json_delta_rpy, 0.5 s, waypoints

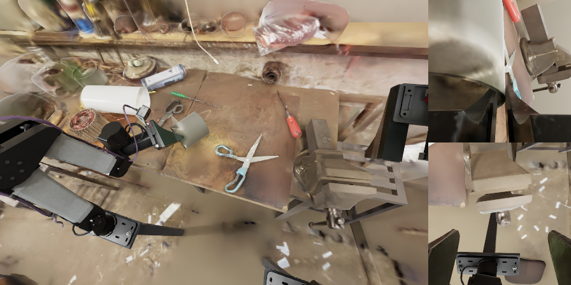R 277 -352 301, 48 2 -88, 2 -100 -1, 87. L 337 149 94, 68 -73 -9, -31 -40 87, 8. Camera 89 -127 590, 44 25 -86, 28 -95 -14

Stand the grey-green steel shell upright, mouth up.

{"left": {"position": {"x": 42.3, "y": 1.6, "z": 31.6}, "rotation": {"roll": -5.2, "pitch": 6.0, "yaw": 0.9}, "grip": 0.00}}
